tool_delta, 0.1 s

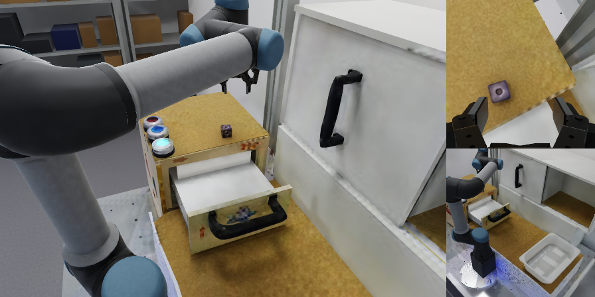R 42 360 845, 8 93 37, 99 -4 -11, 58. Camera 768, 0 57 82, 100 0 0

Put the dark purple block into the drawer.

R511469511510496487501
